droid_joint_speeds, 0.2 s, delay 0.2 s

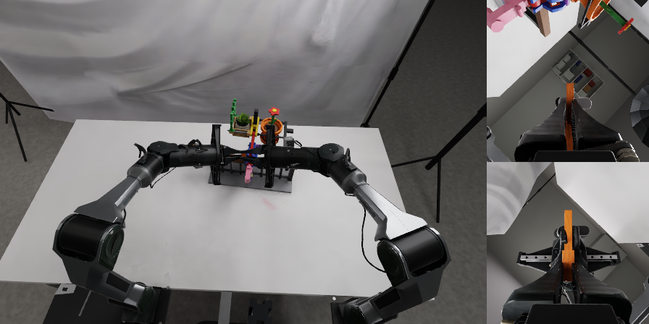R joints 7 97 -74 84 52 35, 336 34 321, 21 94 -27, -72 -4 -69, 11. L joints -9 94 -64 -84 55 -26, 359 50 296, 33 -89 -30, 72 3 69, 7. Camera -98 10 910, 57 4 -82, 6 -100 0

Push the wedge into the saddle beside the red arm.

[0.00, 0.00, 0.00, 0.00, 0.00, 0.00, 1.00, 0.00, 0.00, 0.00, 0.00, -0.01, 0.00, 0.80]
